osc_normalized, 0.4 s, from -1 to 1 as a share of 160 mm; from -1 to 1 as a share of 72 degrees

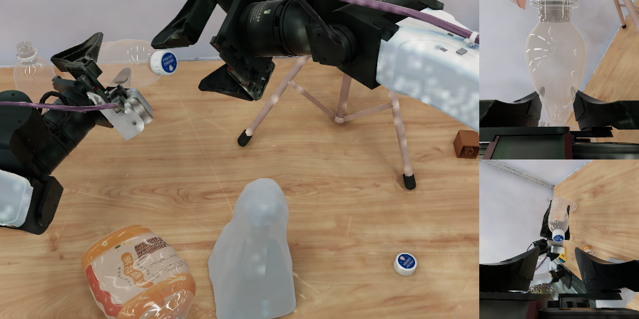R 389 26 301, 58 68 -44, 6 -58 -81, 78. L 493 136 223, 76 -62 22, -13 -46 -88, 58. Camera -121 1 707, 65 -5 -76, -7 -100 0

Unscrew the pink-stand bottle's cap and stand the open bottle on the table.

[0.043, 0.042, -0.024, 0.006, 0.000, 0.012, -0.42, 0.002, -0.001, -0.018, 0.005, 0.003, -0.001, 0.63]
